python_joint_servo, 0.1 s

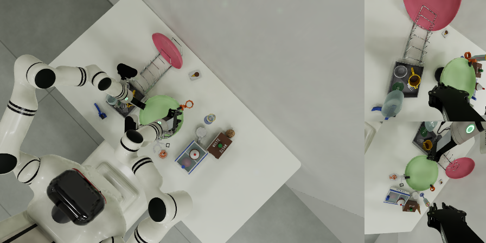R joints 112 81 13 84 85 -68 -208, 435 -39 278, 52 -10 -85, 74 55 39, 24. L joints -86 -72 19 -77 12 -23 -15, 371 117 121, 9 -36 -93, 25 -89 37, 4. Camera 368 -105 1354, 6 4 -100, 68 -73 1
right.servo_j([1.954, 1.410, 0.218, 1.460, 1.483, -1.183, -3.637])
right.gripper.move(0.024)
left.servo_j([-1.496, -1.261, 0.327, -1.347, 0.202, -0.399, -0.257])
left.gripper.move(0.004)

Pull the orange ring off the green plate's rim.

right.servo_j([1.948, 1.566, 0.190, 1.324, 1.431, -1.199, -3.784])
right.gripper.move(0.025)
left.gripper.move(0.000)
